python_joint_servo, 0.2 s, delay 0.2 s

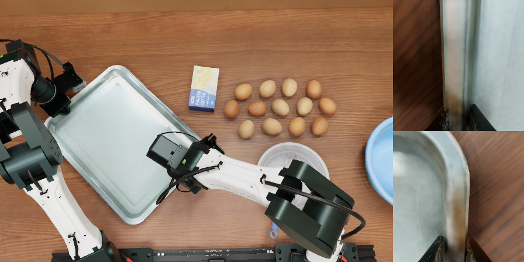R joints 58 112 70 -38 7 103, 225 59 23, 20 7 -98, -70 -68 -20, 15. L joints 23 135 108 -64 5 69, 417 410 21, 1 -9 -100, -72 -69 6, 17. Camera 27 33 898, 34 0 -94, -3 -100 -1
right.servo_j([1.005, 1.958, 1.225, -0.669, 0.130, 1.797])
right.gripper.move(0.015)
left.servo_j([0.396, 2.353, 1.880, -1.121, 0.082, 1.200])
left.gripper.move(0.017)

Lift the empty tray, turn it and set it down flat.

right.servo_j([1.002, 1.888, 1.324, -0.772, 0.126, 1.779])
right.gripper.move(0.000)
left.servo_j([0.406, 2.306, 1.974, -1.195, 0.085, 1.194])
left.gripper.move(0.002)
